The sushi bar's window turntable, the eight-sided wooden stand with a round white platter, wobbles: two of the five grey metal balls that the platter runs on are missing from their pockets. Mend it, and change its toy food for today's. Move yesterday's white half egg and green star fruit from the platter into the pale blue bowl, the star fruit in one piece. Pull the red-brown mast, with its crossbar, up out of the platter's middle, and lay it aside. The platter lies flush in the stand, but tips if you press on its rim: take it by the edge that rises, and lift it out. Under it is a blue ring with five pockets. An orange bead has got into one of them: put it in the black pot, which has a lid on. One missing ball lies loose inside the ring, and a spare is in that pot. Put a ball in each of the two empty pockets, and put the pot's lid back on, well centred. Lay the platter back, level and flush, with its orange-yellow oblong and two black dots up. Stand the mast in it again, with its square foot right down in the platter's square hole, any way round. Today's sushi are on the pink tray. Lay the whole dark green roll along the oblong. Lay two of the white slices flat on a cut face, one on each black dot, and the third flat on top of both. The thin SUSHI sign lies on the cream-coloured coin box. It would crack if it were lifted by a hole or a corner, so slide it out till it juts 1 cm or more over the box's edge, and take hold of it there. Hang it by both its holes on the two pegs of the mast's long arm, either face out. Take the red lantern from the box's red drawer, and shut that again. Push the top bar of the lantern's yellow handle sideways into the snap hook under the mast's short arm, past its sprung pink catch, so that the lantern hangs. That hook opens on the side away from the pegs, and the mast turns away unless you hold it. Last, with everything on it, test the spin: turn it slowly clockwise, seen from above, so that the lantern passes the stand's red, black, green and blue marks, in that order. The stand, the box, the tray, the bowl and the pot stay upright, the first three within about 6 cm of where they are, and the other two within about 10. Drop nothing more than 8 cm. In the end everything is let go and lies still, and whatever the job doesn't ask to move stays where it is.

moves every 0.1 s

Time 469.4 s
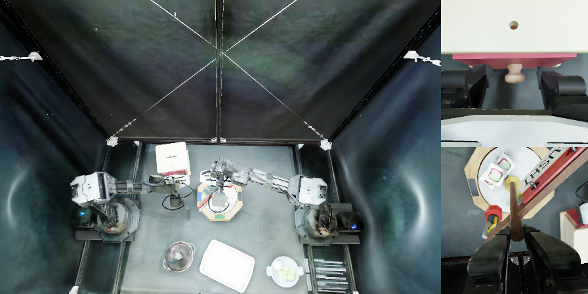C564 R503752330498600500400498506015 L447798355492587549599500517057

L497500515
R501502500 L497500515
R501502501 L497500512
R501502501 L497499510
L497499507
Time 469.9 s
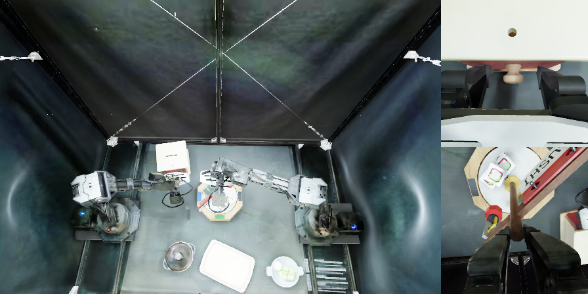C564 R504752330498600500400498506015 L447799358492587549599500516057

L497499506
L500489495
R501502500 L503480484
L504480484501500499500
L507479479
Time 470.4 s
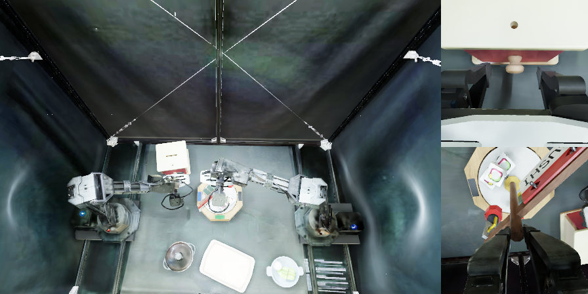C564 R504752330498600500400498506015 L447794354491587549599500517057

R500502501 L505480480
R500502501 L504481482
L505483484
L504485487
L503488489
